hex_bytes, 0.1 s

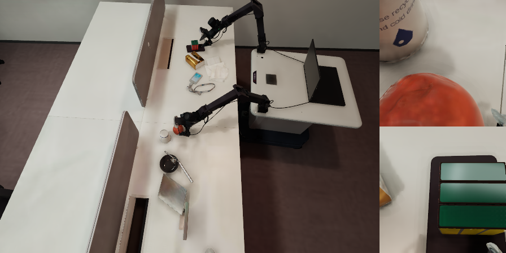R 104 1171 1397, -69 71 -13, -15 3 99, 76. L -74 1219 603, -68 73 -6, -11 -2 99, 87. Camera 1258, 0 89 45, 100 0 0

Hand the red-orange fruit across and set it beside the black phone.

8008008008008008001CB8097FD823800800800000
